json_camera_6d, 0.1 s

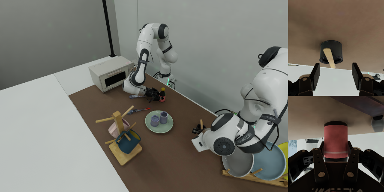R 154 4 1108, 91 25 33, -8 -67 74, 50. L 361 222 814, 19 10 98, -95 -24 21, 57. Camera 787, 0 -75 -66
{"right": {"position": [0.154, 0.004, 1.108], "rotation": [-0.407, 0.698, 0.590, -0.083, -0.671, 0.737], "gripper": 0.050}, "left": {"position": [0.361, 0.222, 0.814], "rotation": [-0.256, 0.966, -0.048, -0.947, -0.240, 0.212], "gripper": 0.057}}

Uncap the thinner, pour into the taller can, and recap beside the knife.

{"right": {"position": [0.154, 0.004, 1.108], "rotation": [-0.408, 0.698, 0.589, -0.084, -0.671, 0.737], "gripper": 0.010}, "left": {"position": [0.318, 0.153, 0.844], "rotation": [-0.548, 0.834, -0.070, -0.791, -0.489, 0.368], "gripper": 0.058}}
